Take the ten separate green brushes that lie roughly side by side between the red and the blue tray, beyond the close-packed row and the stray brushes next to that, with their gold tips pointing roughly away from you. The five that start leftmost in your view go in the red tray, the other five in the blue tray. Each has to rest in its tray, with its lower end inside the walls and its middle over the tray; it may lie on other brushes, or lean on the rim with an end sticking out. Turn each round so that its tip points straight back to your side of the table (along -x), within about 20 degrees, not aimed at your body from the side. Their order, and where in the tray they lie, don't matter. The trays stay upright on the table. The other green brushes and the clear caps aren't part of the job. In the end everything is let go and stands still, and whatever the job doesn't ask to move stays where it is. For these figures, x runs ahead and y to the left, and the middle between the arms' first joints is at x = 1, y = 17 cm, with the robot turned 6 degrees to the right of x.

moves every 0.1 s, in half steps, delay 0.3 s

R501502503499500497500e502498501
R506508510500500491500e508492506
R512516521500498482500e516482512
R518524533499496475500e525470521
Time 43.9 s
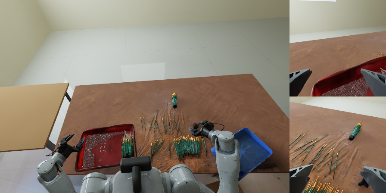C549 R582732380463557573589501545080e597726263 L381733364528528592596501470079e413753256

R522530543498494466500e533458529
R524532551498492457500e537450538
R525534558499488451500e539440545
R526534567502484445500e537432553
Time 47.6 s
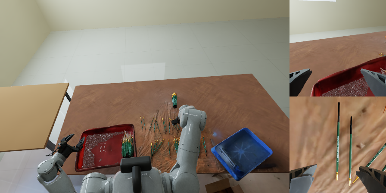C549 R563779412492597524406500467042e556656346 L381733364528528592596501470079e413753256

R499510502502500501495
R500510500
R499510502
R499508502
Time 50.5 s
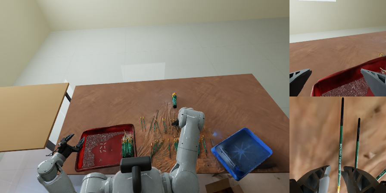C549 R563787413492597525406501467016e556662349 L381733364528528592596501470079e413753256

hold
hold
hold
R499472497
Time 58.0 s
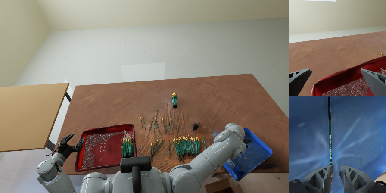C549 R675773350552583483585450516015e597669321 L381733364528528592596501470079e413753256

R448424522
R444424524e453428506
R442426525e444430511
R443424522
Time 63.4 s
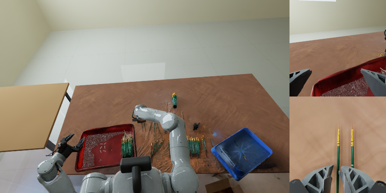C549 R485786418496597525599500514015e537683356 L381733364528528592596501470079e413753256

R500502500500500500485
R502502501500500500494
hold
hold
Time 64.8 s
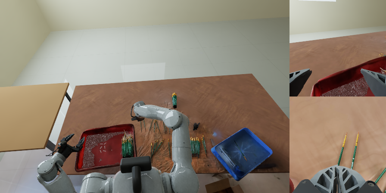C549 R482770414490597523591499540000e540672354 L381733364528528592596501470079e413753256

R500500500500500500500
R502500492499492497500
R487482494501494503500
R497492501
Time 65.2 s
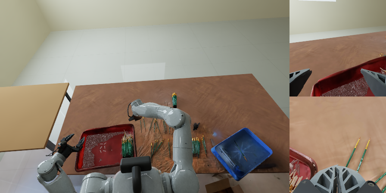C549 R478765410487597521585500552000e541667353 L381733364528528592596501470079e413753256

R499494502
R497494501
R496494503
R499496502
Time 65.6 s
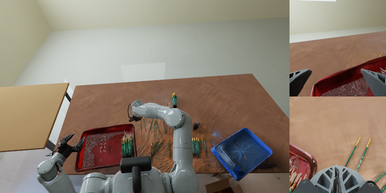C549 R478764409487597521585500553000e542667353 L381733364528528592596501470079e413753256

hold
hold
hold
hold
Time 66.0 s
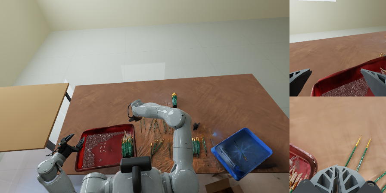C549 R478764410486597522585500553000e542667353 L381733364528528592596501470079e413753256

R504510502500512500516
R507522503500524500516
R508522502499518497512
R509524500498516499500
R509522504500520500500
R512524503501520498500e492508503
R510522502501518498500
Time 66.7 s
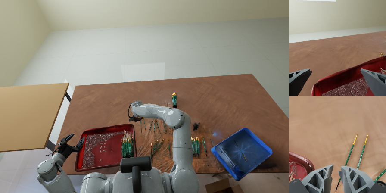C549 R478766411489597524591501541015e541668353 L381733364528528592596501470079e413753256

R508522502500518500500
R508522502498516499500
R509520500498514499500
R506516501500512500500
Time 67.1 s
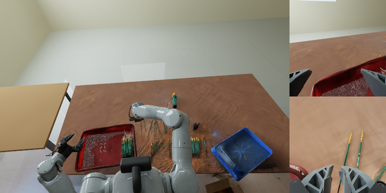C549 R480770412492596526596501527015e540670353 L381733364528528592596501470079e413753256

R506516501500512500500
R507516499498512499500e508526506
R507514499499510497500e511528505
R503514499499510502500
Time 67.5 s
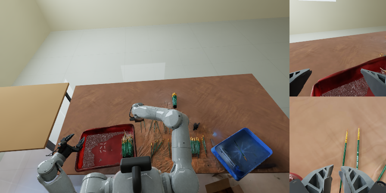C549 R481772412494596526598501518015e540672354 L381733364528528592596501470079e413753256

R502514501500510500500
R504510500498506499500
R503508499
R503510499
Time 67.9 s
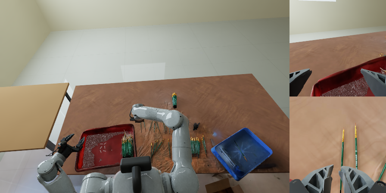C549 R482775412496596527599501511015e541675355 L381733364528528592596501470079e413753256

R504512500e510518502
R506514501e510520502
R504514500
R504512500
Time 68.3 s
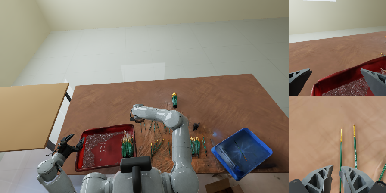C549 R483776413497596527599500511015e541677355 L381733364528528592596501470079e413753256

R504510502
R504508500
R503506499
R503504499
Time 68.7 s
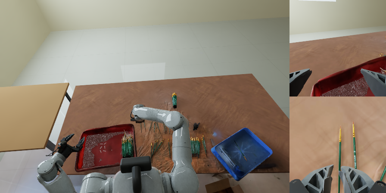C549 R483777413496596526599501510015e542679355 L381733364528528592596501470079e413753256

R503504499
R503504499
R503504499
R503504499
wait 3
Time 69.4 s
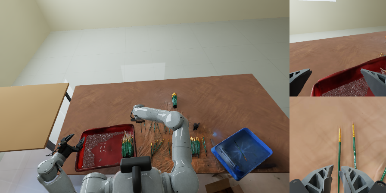C549 R483778413497597526599501510015e541679355 L381733364528528592596501470079e413753256

hold
R499502502
R499506506
R499508506
R499508506
R497508505
R497508505
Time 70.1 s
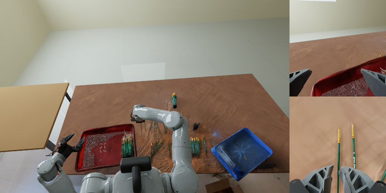C549 R484779414497597526599501510015e541680355 L381733364528528592596501470079e413753256

R498508504
R498506504
R498506504
R498508504
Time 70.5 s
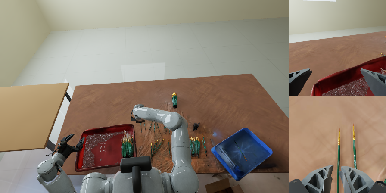C549 R483780415497597526599501510015e540681356 L381733364528528592596501470079e413753256

R499510502
R499506502
R497506501
R497508501
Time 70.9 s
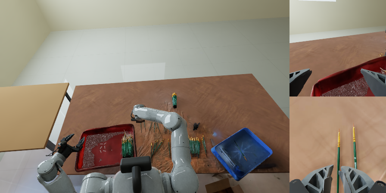C549 R483782416497597526599501510015e539682356 L381733364528528592596501470079e413753256

R498510499
R500508500
R500508500
R497506501
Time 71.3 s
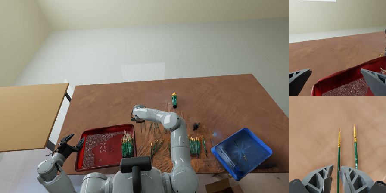C549 R483783416497597526599501510015e539683356 L381733364528528592596501470079e413753256

R497506501
R497506501
R500508500
R498506499
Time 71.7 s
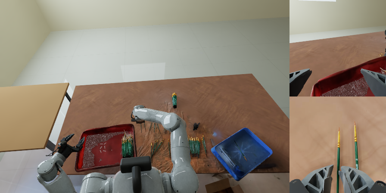C549 R483785416497597526599501510015e538684356 L381733364528528592596501470079e413753256

R498506499e492494498
R498506499e491494500
R501504503
R500500500
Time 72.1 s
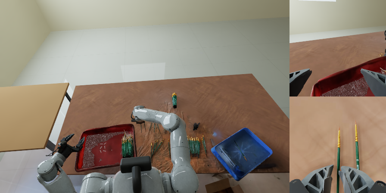C549 R483786416496597525599501510015e538685356 L381733364528528592596501470079e413753256

R500500500
hold
hold
R500500500500500500485
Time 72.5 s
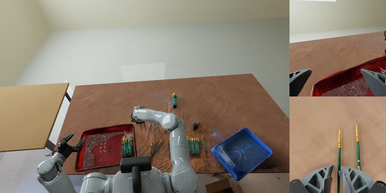C549 R483786416497596526599501510015e537684356 L381733364528528592596501470079e413753256

R500500500500500500485
R500500500500500500495
hold
hold
hold
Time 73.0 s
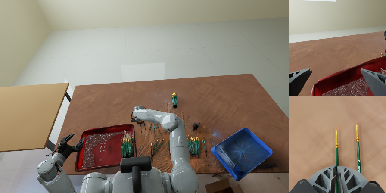C549 R483786416496596526599501510004e537683356 L381733364528528592596501470079e413753256

R500474500
R500448500
R492430498502482501497
R484426492502466501497
R475428482501460503497
R466426477501460503497
